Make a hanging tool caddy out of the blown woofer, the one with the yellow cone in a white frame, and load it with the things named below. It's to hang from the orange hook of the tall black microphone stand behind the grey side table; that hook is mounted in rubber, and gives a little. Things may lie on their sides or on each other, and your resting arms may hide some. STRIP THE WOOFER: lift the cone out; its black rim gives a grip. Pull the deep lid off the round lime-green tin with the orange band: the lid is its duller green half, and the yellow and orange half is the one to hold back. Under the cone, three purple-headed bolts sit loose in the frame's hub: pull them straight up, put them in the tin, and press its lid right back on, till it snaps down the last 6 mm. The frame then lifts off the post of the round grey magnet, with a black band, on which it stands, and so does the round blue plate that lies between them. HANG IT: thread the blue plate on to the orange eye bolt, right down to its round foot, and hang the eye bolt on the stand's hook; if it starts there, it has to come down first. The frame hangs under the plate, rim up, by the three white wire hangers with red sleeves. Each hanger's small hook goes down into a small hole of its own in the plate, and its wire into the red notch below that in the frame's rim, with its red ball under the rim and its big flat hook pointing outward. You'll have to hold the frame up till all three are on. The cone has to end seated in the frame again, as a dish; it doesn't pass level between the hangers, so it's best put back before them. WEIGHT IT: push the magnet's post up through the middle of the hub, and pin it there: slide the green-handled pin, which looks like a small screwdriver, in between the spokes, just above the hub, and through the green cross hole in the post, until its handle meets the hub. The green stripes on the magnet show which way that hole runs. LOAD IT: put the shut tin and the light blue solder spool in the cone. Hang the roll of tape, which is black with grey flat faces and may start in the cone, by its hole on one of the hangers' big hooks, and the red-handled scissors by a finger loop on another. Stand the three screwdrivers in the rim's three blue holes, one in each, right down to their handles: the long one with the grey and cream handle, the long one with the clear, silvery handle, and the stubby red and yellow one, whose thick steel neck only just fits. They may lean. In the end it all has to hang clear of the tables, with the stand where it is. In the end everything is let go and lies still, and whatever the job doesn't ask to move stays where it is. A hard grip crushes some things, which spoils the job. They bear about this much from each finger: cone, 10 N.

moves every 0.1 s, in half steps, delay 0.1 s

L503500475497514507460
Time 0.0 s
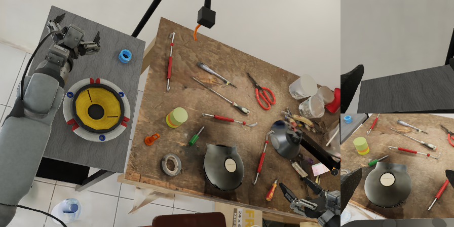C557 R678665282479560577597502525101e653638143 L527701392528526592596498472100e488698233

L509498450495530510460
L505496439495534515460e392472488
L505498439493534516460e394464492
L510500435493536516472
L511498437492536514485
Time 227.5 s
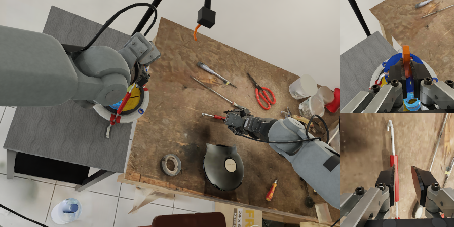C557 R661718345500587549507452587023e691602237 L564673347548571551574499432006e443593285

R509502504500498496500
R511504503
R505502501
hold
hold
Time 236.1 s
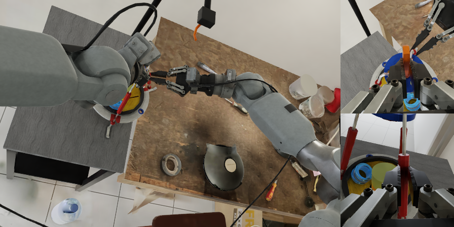C557 R574691353408538510503481598012e672622271 L564673347548571551574499432006e443593285

R497504499497500507490e500528496
R497502499496500509490
R497502502498500508490
R496504500497500507490
R496502500497500507490
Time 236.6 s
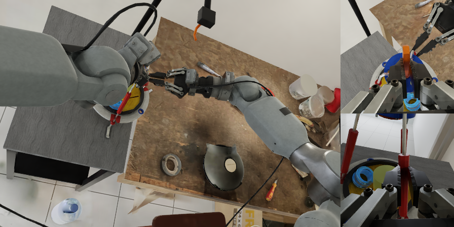C557 R573691352406532509504484599012e671628271 L564673347548571551574499432006e443593285

R497502499498500504514
R498502501499500503512
R498498501501500502510
hold
hold
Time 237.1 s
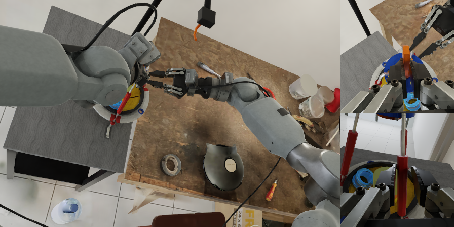C557 R573692352405530509505485599023e671629271 L564673347548571551574499432006e443593285

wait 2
R515496498
R527492498
R531490500
R517492501
R514494501e509510488
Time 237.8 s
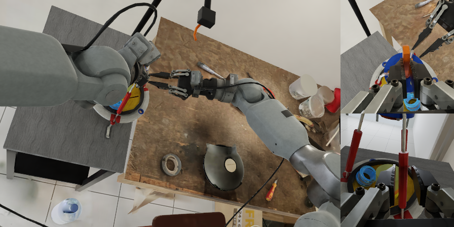C557 R577691352405530509505485599023e672629269 L564673347548571551574499432006e443593285

R516494500e508512486
R516494500
R513498499
R512498500
R510496501
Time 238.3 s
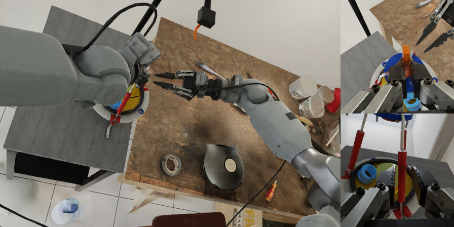C557 R580689351405529509505484599023e674630267 L564673347548571551574499432006e443593285

R512496500
R512496500
R507498500
Re501510495
Re501510495
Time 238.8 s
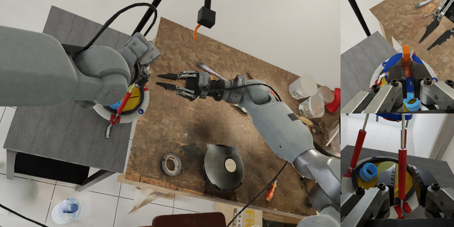C557 R582689351405530509505485599023e674630267 L564673347548571551574499432006e443593285

hold
hold
hold
R529492498 L500492500
R557484493 L500484500
R575492511501506490493 L500480500
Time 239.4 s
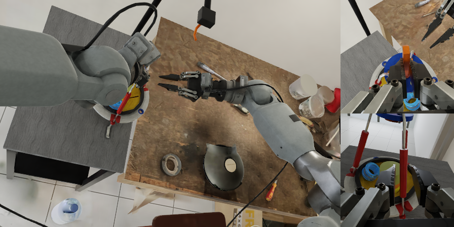C557 R586688350405530508504485599023e675630265 L564672347548571551574499432006e443593285

R571504525500510481493 L499480503
R540502520500506488495 L498488501
R539510521501508486500 L499490503
R550524528499510475500 L498490501
R547516527501510478500 L499490503
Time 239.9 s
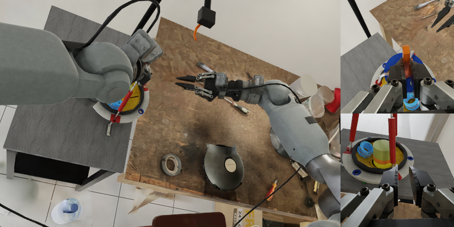C557 R600691355411543514509485598017e678626262 L564669347548571551573499432006e442591284

R547514530501510478500 L499488503
R554526531499512475500 L498488501e502482496
R547516530499510479500 L499488503e502480496
R548516529499510479500 L502482503
R556524534501512474500 L502478503
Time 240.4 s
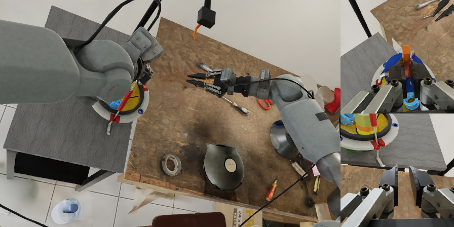C557 R613696362423560522515483597017e679620262 L563668347548572551574498432006e442589284

R545518529501510478500 L502476503
R544516530499510479500 L503472505
R553524533499512475500 L504468507
R544518530501510478500 L504468507
R545518529501510478500 L503476510e503480493
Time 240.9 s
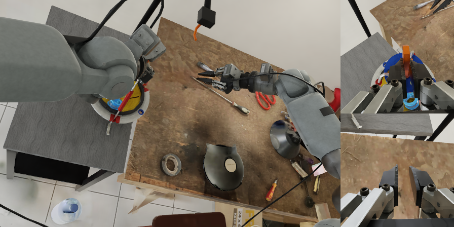C557 R626702370440575529521480596017e678617264 L563665346548572550573498432006e442588283

R553522533499510475500 L502482508e504482495
R544516530498508478500 L501488506
R547518530500510477500 L501488506
R555522532499512475500 L501488506
R545520529499510479500 L504486507
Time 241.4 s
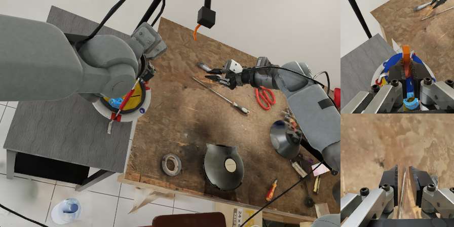C557 R639708377461586532525476594017e675614268 L563664346548572550574499432006e443585282

R548518532501510478500 L504486507
R557522533501512474500e474486530 L503490505
R545518529499510479500e474486527 L503490505e505486497
R547518527498510478500 L503490505e505484497
R555520529499510475500 L500492504
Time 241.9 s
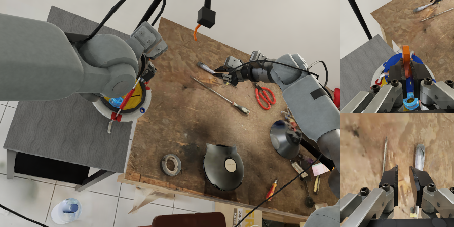C557 R651714385482592535529471591017e670612274 L564664347548572551574498432006e443584282

R547520527501508478500 L500494504
R527512517500506488500 L502492503
R522512510498506489500 L503492505
R523510514500504488500 L503492505
R520512514500504488500 L502492503
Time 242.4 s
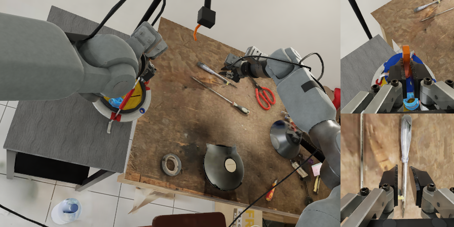C557 R661717390498594535530467590017e665613279 L563664347548572551574499432006e443583282

R521510511499504491500 L502492503
R515506510500502493500 L502492503
R514506508501502495500 L503492505e503488498
R510506505500502496500 L503492505e505486497
R508504505500502496500 L500494504
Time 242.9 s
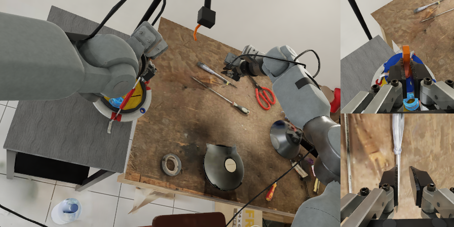C557 R665719392505594535530465589017e662614281 L564663347548571551574499432006e444583282

R506504506500502496500 L499496503
R508504505 L499496503
R508504505500502496500 L500496504
R505502504 L500496504
R497502502 L502496503
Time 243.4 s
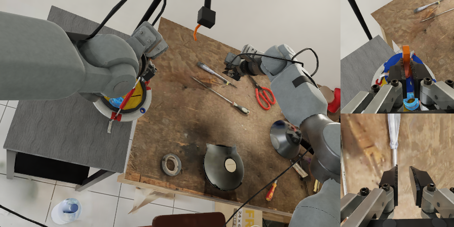C557 R667720393509593535531464588017e660615283 L564663347548571551573499432006e444582282

L500496504
L499496503
L499496503
L500496504
L500496504
L500496504
L501496502
L501496502
L501496502
L501496502
L501496502
L498480489501510495495
L496464474501520490495
L493456474500524493495
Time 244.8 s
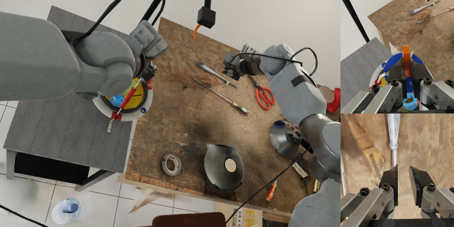C557 R667720394509593535531464588017e660615283 L564661345553570548570497428006e442582279

L498458473501526497495
L503456477501526497495
L505454481502526496495e493476474
L506454482503526498495e500466477
L504456484503524501495
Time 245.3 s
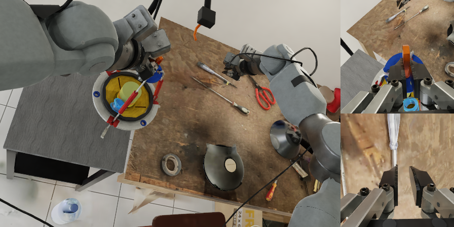C557 R667720394509593535531464588017e660615283 L565650337566568533549495413006e435582271

L503458482503524501495
L505458481503526501495
L506456482502526499495e510466489
L507456484502526499495e517458490
L503460486503526501495
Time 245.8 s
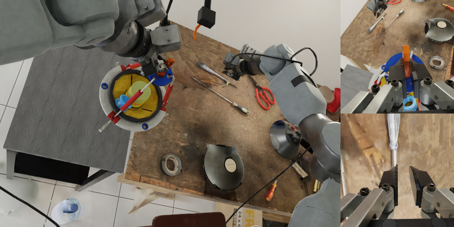C557 R667720394509593535531464588017e660615283 L566640330572567517525498403006e437576268

L503462486501524502495
L507460489501524502495
L511454491503526501495e533458508
L516452500501526502495e545450512
L516454507500524504495
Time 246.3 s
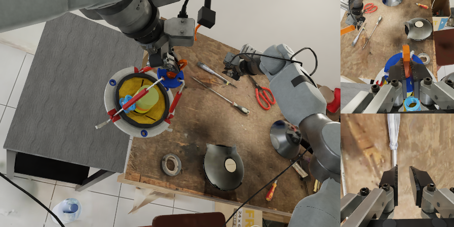C557 R667720394509593535531464588017e660615283 L568630325573569500500500400006e443568270

L516464518499516503495
L516474526498508501495
L509490527
L506496525
L504498521
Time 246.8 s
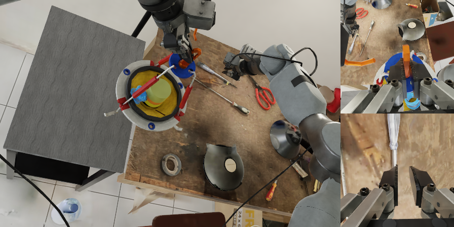C557 R667720394509593535531464588017e660615283 L572624329570571492488500401006e452562275

L503498512
L502498511
L502500511
L502500515e514494508
L502500515e514494508
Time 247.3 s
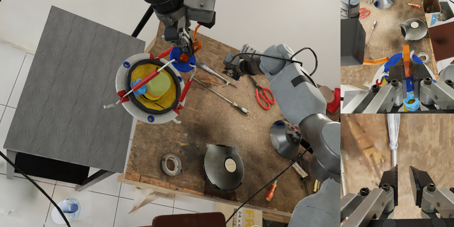C557 R667720394509593535531464588017e660615283 L572624332570571492488500401006e454562276

L500500512
L500498504
hold
hold
hold
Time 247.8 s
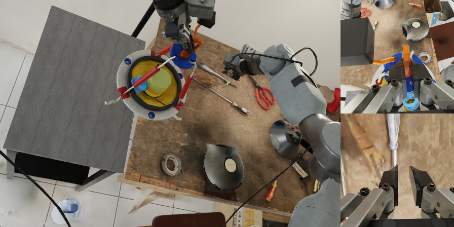C557 R667720394509593535531464588017e660615283 L572624334570571492488500401006e455561277

hold
hold
hold
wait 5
L501500506500502500495
L503500512503504501495
